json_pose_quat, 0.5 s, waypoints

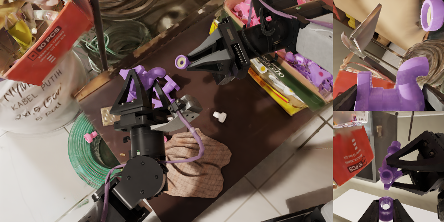R 362 -114 244, -5 99 -9, -100 -4 2, 12. L 346 -18 246, 98 -17 7, -3 -54 -84, 57. Camera 132 4 753, 28 -9 -95, -26 -97 2
{"right": {"position": [0.362, -0.114, 0.244], "rotation": [0.461, -0.529, 0.515, 0.492], "gripper": 0.012}, "left": {"position": [0.346, -0.018, 0.246], "rotation": [0.294, -0.567, 0.378, -0.670], "gripper": 0.057}}

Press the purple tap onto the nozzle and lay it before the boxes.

{"right": {"position": [0.362, -0.113, 0.242], "rotation": [0.460, -0.528, 0.516, 0.493], "gripper": 0.000}, "left": {"position": [0.348, -0.021, 0.264], "rotation": [0.298, -0.562, 0.346, -0.690], "gripper": 0.016}}
